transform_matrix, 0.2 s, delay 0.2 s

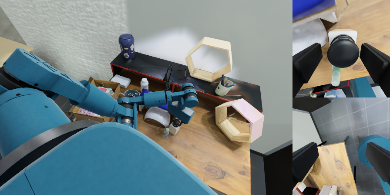R 384 -413 254, 27 1 -96, -96 -3 -27, 72. L 506 200 127, 1 0 -100, 1 -100 0, 57. Base. Head 43 50. Camera 48 42 886, 48 43 -77, 68 -73 1
right matrix: 0.030 -0.963 0.267 0.384 -1.000 -0.029 0.008 -0.413 0.000 -0.267 -0.964 0.254; gripper: 0.072
left matrix: 1.000 0.014 0.006 0.506 0.014 -1.000 -0.003 0.200 0.006 0.003 -1.000 0.127; gripper: 0.057
base: 0.000 0.000 0.000
head: 0.748 0.878

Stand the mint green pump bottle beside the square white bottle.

right matrix: 0.030 -0.963 0.266 0.384 -1.000 -0.029 0.007 -0.414 0.001 -0.267 -0.964 0.254
left matrix: 1.000 0.017 -0.003 0.505 0.017 -1.000 0.006 0.203 -0.003 -0.006 -1.000 0.133; gripper: 0.058
head: 0.747 0.878
